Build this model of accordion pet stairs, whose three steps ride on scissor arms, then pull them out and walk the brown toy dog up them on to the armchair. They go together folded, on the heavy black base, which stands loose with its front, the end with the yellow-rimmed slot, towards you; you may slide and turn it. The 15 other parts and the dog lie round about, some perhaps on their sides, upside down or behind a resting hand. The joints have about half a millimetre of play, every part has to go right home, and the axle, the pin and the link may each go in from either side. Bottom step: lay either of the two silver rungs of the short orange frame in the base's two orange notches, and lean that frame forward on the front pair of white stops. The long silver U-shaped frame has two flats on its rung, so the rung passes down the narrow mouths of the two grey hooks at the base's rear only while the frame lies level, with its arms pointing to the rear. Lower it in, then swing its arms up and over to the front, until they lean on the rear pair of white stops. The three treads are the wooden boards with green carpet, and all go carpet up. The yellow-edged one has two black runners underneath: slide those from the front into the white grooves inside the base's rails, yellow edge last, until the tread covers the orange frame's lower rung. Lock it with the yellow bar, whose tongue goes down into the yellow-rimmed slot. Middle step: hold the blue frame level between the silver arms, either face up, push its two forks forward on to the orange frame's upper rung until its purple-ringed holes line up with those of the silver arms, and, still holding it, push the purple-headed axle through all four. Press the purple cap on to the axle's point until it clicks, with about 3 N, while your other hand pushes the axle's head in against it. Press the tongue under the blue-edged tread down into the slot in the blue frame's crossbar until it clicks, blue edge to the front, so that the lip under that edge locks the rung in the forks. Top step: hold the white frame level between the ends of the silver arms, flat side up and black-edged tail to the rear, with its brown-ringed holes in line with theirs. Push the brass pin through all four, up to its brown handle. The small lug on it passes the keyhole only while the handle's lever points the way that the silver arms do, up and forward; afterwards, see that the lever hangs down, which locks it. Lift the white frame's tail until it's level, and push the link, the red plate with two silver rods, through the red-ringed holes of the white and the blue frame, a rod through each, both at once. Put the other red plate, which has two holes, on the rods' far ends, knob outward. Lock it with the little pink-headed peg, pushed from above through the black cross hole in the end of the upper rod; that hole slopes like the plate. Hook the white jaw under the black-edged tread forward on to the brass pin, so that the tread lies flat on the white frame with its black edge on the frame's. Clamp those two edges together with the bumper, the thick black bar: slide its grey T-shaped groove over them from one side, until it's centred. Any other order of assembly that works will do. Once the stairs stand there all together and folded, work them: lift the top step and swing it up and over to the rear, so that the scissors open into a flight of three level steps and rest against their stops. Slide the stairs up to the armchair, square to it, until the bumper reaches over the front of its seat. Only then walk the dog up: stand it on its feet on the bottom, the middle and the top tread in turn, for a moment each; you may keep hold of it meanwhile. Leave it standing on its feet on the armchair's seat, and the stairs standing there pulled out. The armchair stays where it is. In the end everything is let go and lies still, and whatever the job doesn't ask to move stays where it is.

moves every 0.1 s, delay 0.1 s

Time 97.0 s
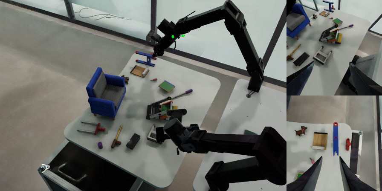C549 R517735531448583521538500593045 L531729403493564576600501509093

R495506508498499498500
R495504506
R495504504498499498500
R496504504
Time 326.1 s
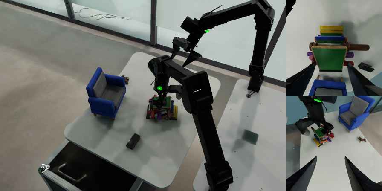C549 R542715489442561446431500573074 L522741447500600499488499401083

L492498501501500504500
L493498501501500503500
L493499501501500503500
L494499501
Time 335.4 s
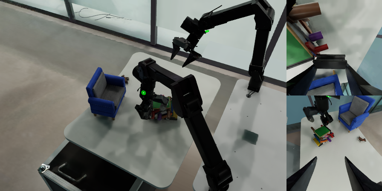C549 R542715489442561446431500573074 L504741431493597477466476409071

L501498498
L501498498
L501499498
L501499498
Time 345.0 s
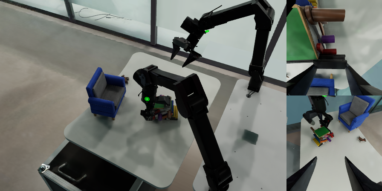C549 R542715489442561446431500573074 L507744433498600495488495401071

L501500514506500500490
L501500514506500500490
L501500514506500500490
L500500509504500501490
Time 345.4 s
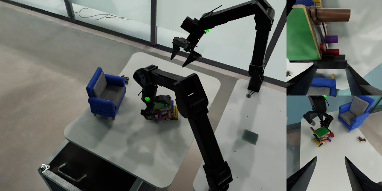C549 R542715489442561446431500573074 L507744435498600498488497401071

L500500507
L500500506
L500500506
L500499505502499500509
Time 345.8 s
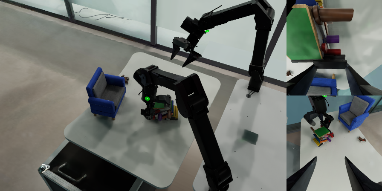C549 R542715489442561446431500573074 L507744435498600499489498401071

L500498504
L500498507
L501498508
L500499505
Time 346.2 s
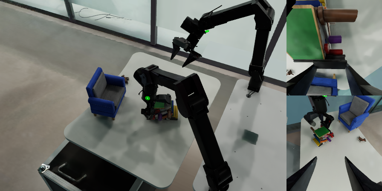C549 R542715489442561446431500573074 L508744437498600500489500401071

L500499504
L500498506
L500498505
L500499504
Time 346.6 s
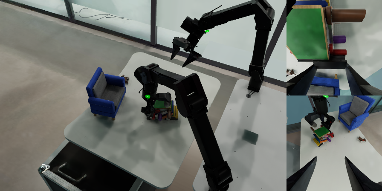C549 R542715489442561446431500573074 L508744439498600501489500401071

L500498505
L499498506
L500498506
L500498506
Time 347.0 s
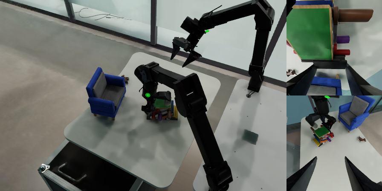C549 R542715489442561446431500573074 L508744441498600501489500401071

L499498505
L500498505
L500498506
L499498506
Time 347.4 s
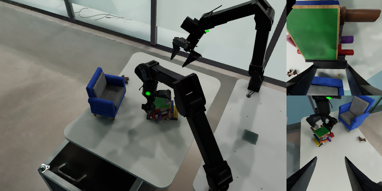C549 R542715489442561446431500573074 L508744444498600500489500401071

L499498506
L499498506
L499498505
L499498505
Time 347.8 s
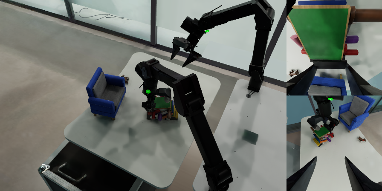C549 R542715489442561446431500573074 L509744446499600500489500401071

L499498506
L499498505
L499498502
L498497499
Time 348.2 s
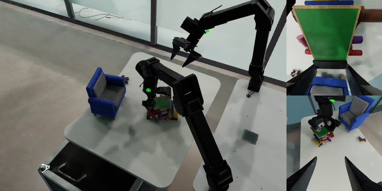C549 R542715489442561446431500573074 L509744449499600501489500401071

L498497499
L498497499
L498498499
L498498499
L498498499
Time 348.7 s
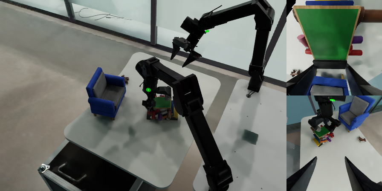C549 R542715489442561446431500573074 L509744449499600500490500401071

L498499499
hold
hold
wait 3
L499500499500499501521
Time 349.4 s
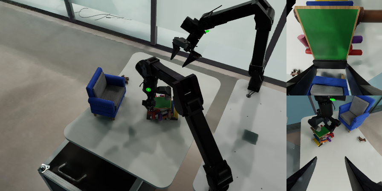C549 R542715489442561446431500573074 L509744449499600500490500401071

L499500499500499501521
L498499500500499501512
L497498501
L498499501
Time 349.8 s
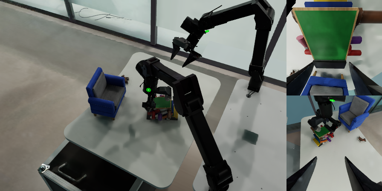C549 R542715489442561446431500573074 L509744448498600500490500401091

hold
hold
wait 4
L507485499500500502500
L514471498499500505500
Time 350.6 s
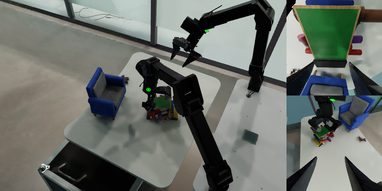C549 R542715489442561446431500573074 L509743448497600500490499400092

L526470498499501510495
L533481497499501514495
L522493498499500511500
L517494501502499510493
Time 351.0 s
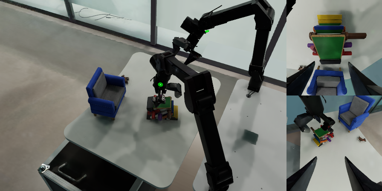C549 R542715489442561446431500573074 L519735447485599498488496401088

L515494499503498510494
L516493500502499511500
L515495503502500508500
L510498501502499507500
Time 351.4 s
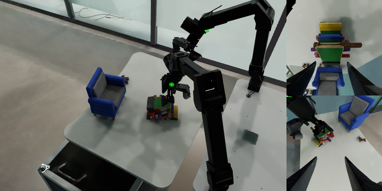C549 R542715489442561446431500573074 L525734447473596499489496401082

L507499500503499506500
L505499500502499505500
L507499502502500504500
L507500501502500504500
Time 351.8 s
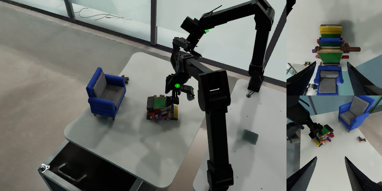C549 R542715489442561446431500573074 L529734446467595500490497401082

L507500501502500504500
L506499501502500504500
L504499502502500503500
L501498502
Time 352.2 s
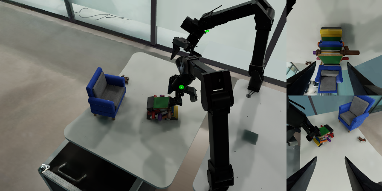C549 R542715489442561446431500573074 L531735446464593502490498401082

L499498501
L499498501
L499498501
L499498501
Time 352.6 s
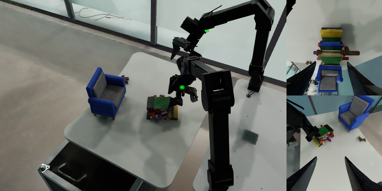C549 R542715489442561446431500573074 L531735446463593502490499400082

L499498501
hold
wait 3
L498505501
L496510502
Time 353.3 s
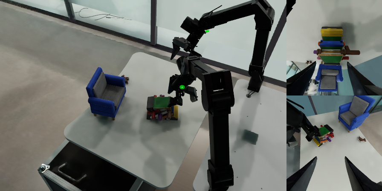C549 R542715489442561446431500573074 L531734446462593503490499400082

L494513501
L496512499
L497511498
L497511498
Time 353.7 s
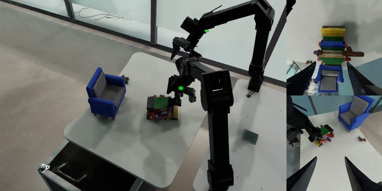C549 R542715489442561446431500573074 L530736447462592504490501400082

L498511498
L498512499
L497512499
L498511498
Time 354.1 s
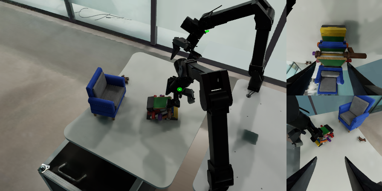C549 R542715489442561446431500573074 L529739448462592504491501400082

L499508498
L500506498
L500506498
L500506498
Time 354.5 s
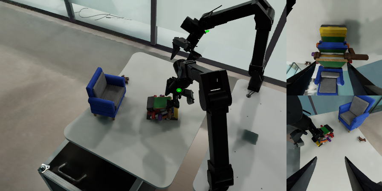C549 R542715489442561446431500573074 L528739448462592504491501400082

L500506498498500499495
L500504498499500499495
L501502499499500499494
L501501499499500499494
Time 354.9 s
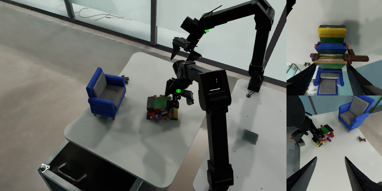C549 R542715489442561446431500573074 L528741447462593503491499400077

L501501499500500500494
L501501500500500500494
L500500501500500500494
L500500501500500500495
